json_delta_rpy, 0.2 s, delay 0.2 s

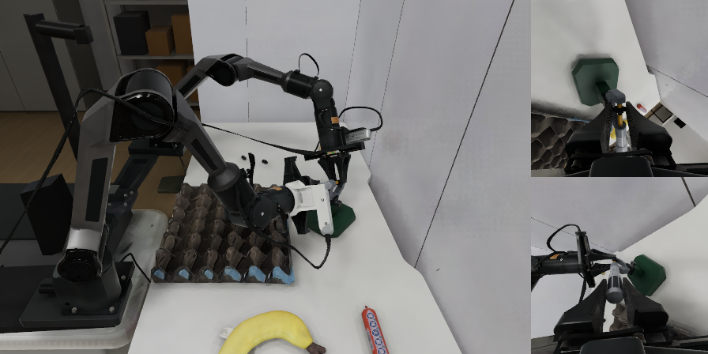R 419 -98 149, 66 69 -30, 16 -52 -84, 24. L 495 -11 117, 17 -54 -83, 73 -50 47, 21. Camera 285 -711 598, 3 83 -56, 100 -3 0

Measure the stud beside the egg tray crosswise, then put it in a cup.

{"right": {"position": {"x": -0.1, "y": -0.2, "z": 0.4}, "rotation": {"roll": -18.6, "pitch": -15.8, "yaw": 10.4}, "grip": 0.17}, "left": {"grip": 0.10}}
